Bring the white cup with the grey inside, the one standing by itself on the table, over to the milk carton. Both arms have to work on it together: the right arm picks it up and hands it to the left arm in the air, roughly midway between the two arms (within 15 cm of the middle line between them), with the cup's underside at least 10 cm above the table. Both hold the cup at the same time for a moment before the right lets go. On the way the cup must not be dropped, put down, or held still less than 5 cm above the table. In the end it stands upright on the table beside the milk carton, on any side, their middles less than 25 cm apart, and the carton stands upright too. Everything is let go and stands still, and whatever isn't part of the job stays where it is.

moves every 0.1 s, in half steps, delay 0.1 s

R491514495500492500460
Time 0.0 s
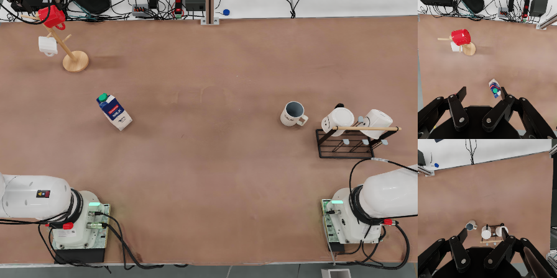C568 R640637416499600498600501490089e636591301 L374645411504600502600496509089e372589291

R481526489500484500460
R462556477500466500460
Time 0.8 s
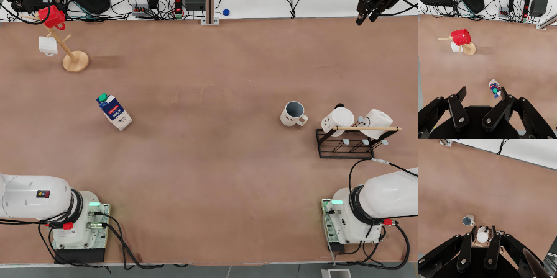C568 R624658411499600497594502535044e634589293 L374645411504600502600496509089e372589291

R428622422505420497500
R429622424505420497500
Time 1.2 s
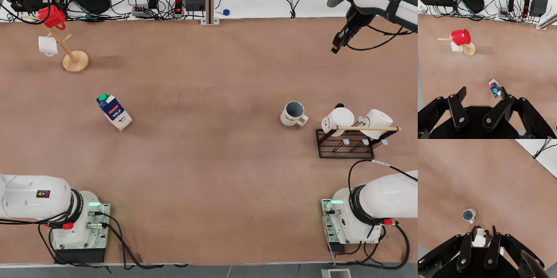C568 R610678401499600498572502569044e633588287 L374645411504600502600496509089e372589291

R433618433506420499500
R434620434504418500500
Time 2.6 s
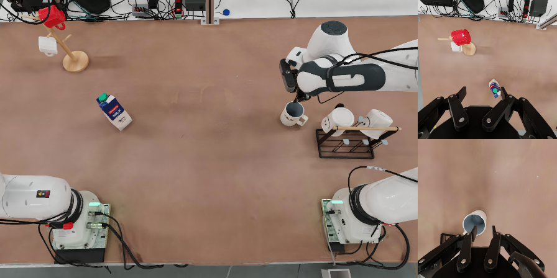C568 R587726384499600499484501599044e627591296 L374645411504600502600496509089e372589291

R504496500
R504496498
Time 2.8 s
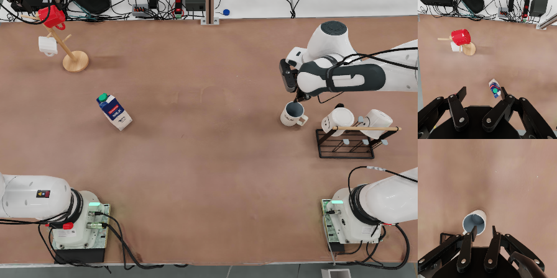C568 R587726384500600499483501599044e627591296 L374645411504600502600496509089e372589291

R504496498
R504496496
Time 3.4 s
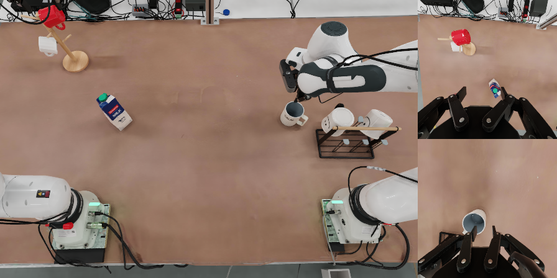C568 R588726384500600500482500598044e627590296 L374645411504600502600496509089e372589291

hold
hold
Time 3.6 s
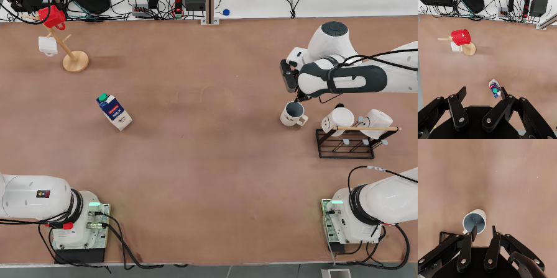C568 R588726384500600500482500598044e627590295 L374645411504600502600496509089e372589291

hold
hold
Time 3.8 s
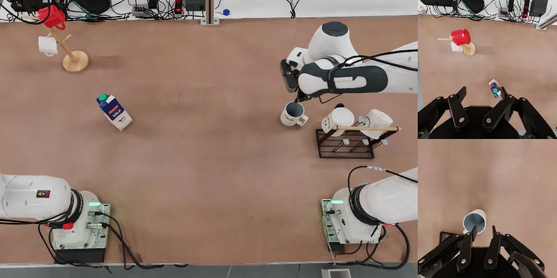C568 R588726384500600500482500598044e627590295 L374645411504600502600496509089e372589291

hold
R500518500
R502536499
R502562499
R503586501
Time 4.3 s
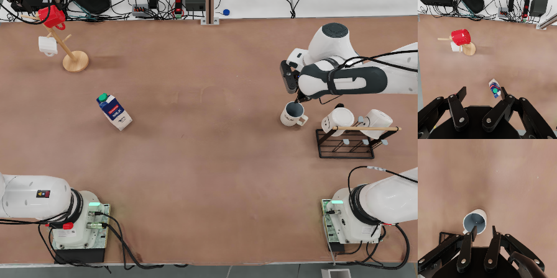C568 R588727383500600501482499598044e627590295 L374645411504600502600496509089e372589291

R500594504
R499592507
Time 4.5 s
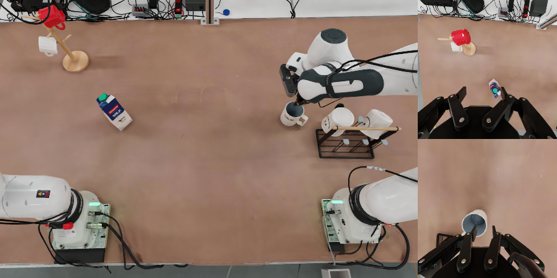C568 R588732383500600501481499598044e626591298 L374645411504600502600496509089e372589291

R498572510
R498552510
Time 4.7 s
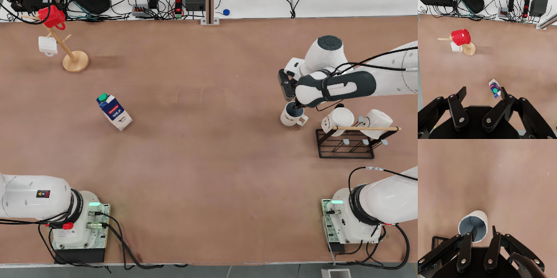C568 R588738382500600501481499598044e625592302 L374645411504600502600496509089e372589291

R499530512
R497516513
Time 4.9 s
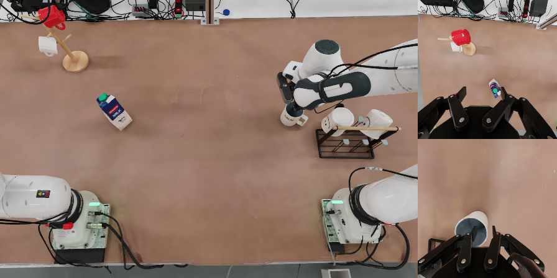C568 R588742382500600500481500598044e624594305 L374645411504600502600496509089e372589291

R497508513
R497508513
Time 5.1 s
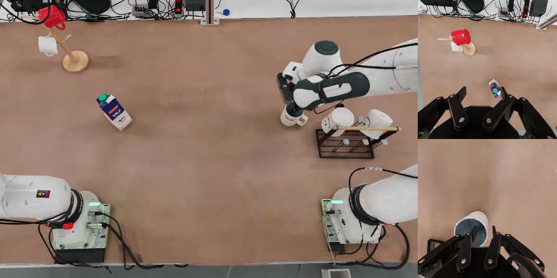C568 R588742382500600500481499598044e624594305 L374645411504600502600496509089e372589291

R497508513
R497508513
R497508513
R496508511
R497508508
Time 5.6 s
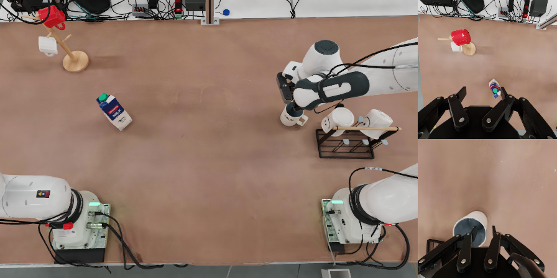C568 R588742383500600501481499598044e624594306 L374645411504600502600496509089e372589291

R497506504
hold
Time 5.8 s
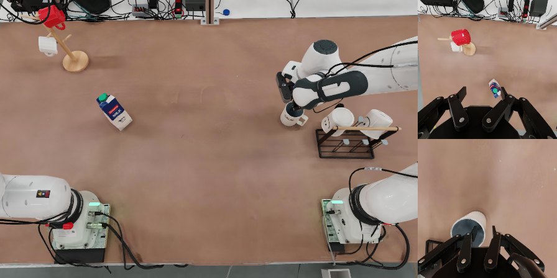C568 R588743384500600500482500598044e623594307 L374645411504600502600496509089e372589291

hold
R501496497
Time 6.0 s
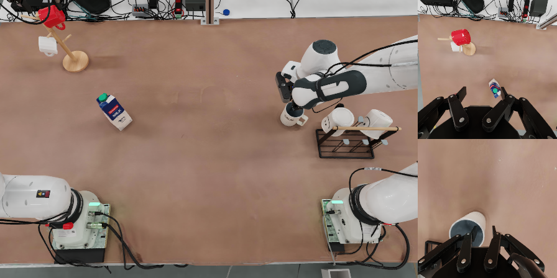C568 R588744384500600500482500598044e623595307 L374645411504600502600496509089e372589291

R501496497
R501496497
R501496497
R501496497
R501496497
R501496497
R501496497
R501496497500500500460
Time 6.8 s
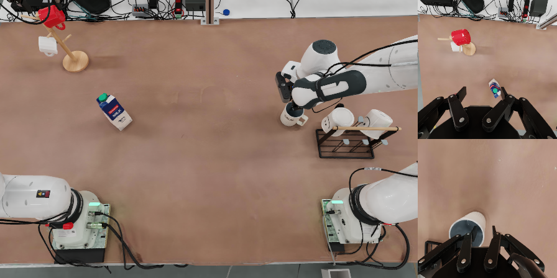C568 R588744384500600500482500598044e623595308 L374645411504600502600496509089e372589291

R501496497500500500460
R501496497500500500460
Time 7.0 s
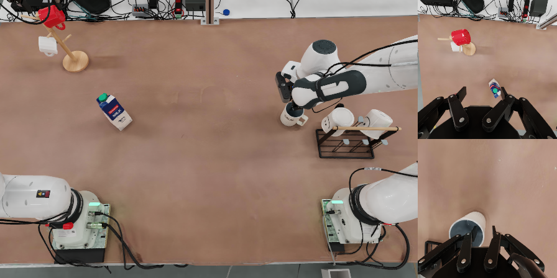C568 R588744384500600500482500598036e623595308 L374645411504600502600496509089e372589291

R501496497500500500473
R501498497500500500490
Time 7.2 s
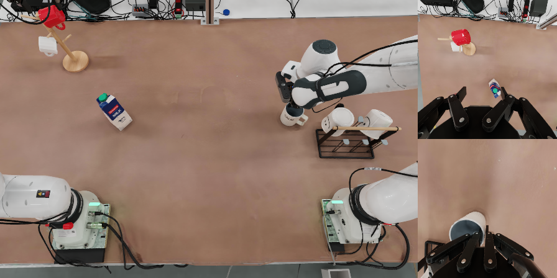C568 R588743384500600500482500598009e623595307 L374645411504600502600496509089e372589291

R502500495498500501493
R502502495497500499493
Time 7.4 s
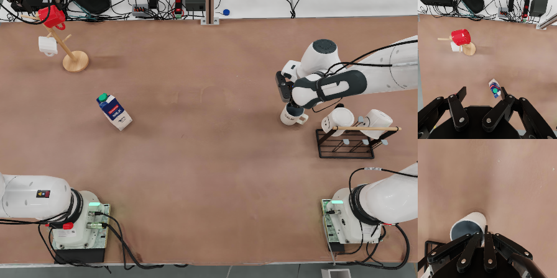C568 R588743384500600501482499598007e623595307 L374645411504600502600496509089e372589291

R502502495497500499493
R503500496
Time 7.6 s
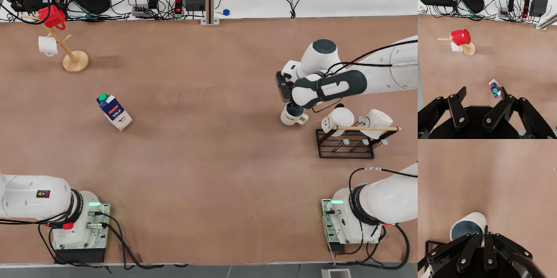C568 R588743384500600500482500598007e623595307 L374645411504600502600496509089e372589291

hold
hold
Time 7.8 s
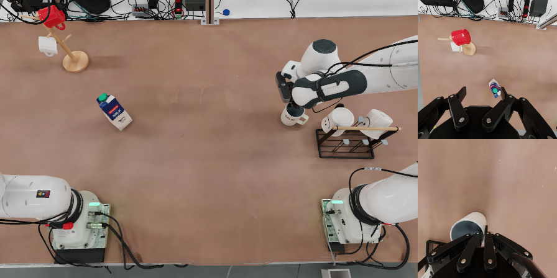C568 R588743384500600500482500598007e623595307 L374645411504600502600496509089e372589291

hold
R498486501 L516506496503506501472
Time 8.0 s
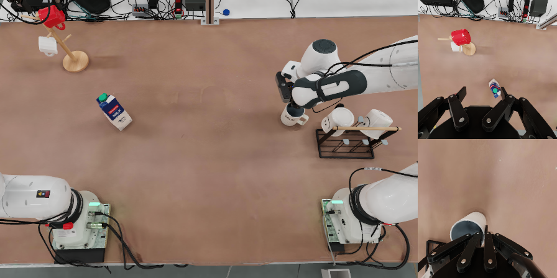C568 R588743383500600500482501598007e623595307 L374645411504600502600496509089e372589291

R498472501 L533510495505512502472
R490434503501528502493 L569522486512526501472
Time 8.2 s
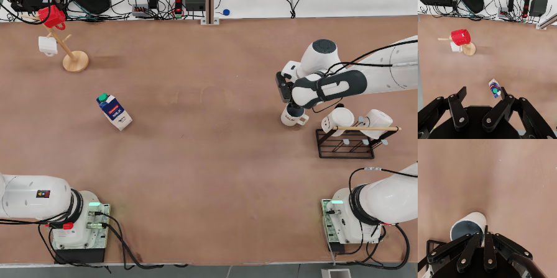C568 R588743383500600499482501598007e623594307 L375645411504600502600496508080e373589291

R482400504503554501493 L596530477516538501489
R459374507503578501493 L624540463522550500500
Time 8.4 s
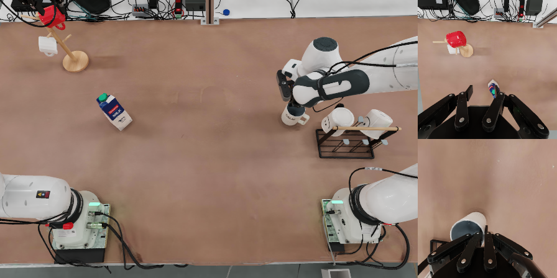C568 R588740383501600499489501599007e624593304 L380647412504600504600496502060e373589290

R436362505501592502493 L639544451526556498500
R407374506502598504493 L645550446527560496500
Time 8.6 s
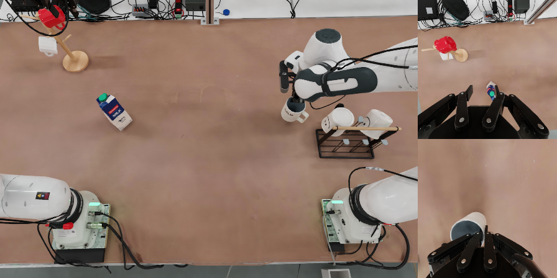C568 R587730384502600500510500600007e626592299 L390650412504600509599497489060e374588287

R385392508500600504493 L645554442526562494500
R367420510501600506493 L642558443525562492500
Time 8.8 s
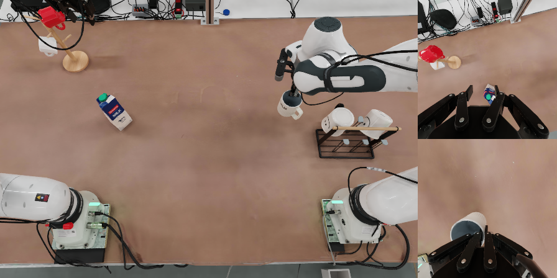C568 R581720384502600501535498594007e626590294 L403654410507599514596497473060e375588282

R355442514498602505493 L639560447524562490500
R348464517496602506493 L636564451523560488500
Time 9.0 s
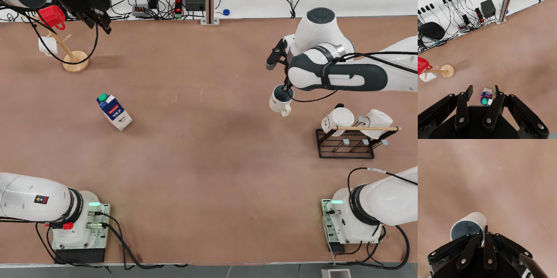C568 R573712384502600502559497581007e626590292 L414659406511598519590498457060e375587278

R342482523495602507493 L635564453522560487500
R338498529495600507493 L636566455522560485500
